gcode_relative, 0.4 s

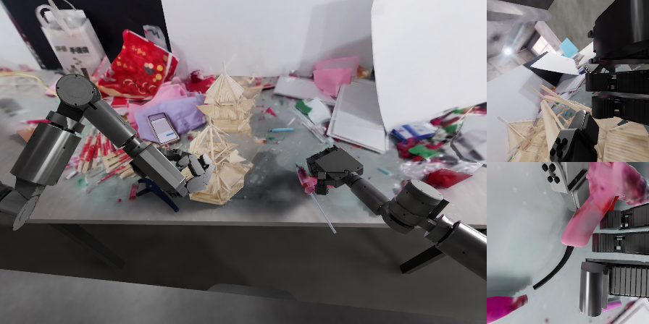R 545 -210 25, 0 1 -100, -100 5 0, 23, tips -60 -75 128, -67 -110 133, -36 -112 120, -6 -90 64. L 441 163 225, 90 -38 -19, -42 -85 -32, 1, tips -58 99 109, -54 108 107, -27 120 112, -11 105 33. Base. Head 5 50. Camera 61 6 679, 64 7 -77, 9 -100 -1

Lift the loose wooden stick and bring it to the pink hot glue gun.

T1 G91 G1 X0.0 Y0.0 Z0.0 A0.0 B0.0 C0.0 S10.1
T2 G91 G1 X2.3 Y-2.9 Z-1.7 A-0.1 B-0.1 C-0.2 S0.3
